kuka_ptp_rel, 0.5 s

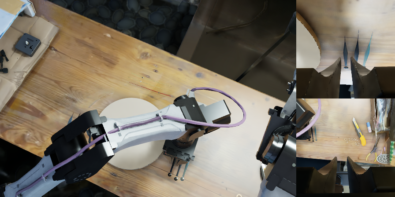R joints -10 86 111 -87 -5 -9, 280 -268 322, 48 1 -88, 1 -100 -1, 17. L joints -47 135 107 -63 0 -47, 267 -98 15, -2 1 -100, 1 -100 -1, 16. Camera 20 -113 1111, 33 12 -94, 35 -94 0

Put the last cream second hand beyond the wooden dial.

R: GRIP(15.9)
L: PTP_REL {A1 2.20, A2 -7.58, A3 -1.59, A4 -3.08, A5 -0.03, A6 8.14}
L: GRIP(20.4)
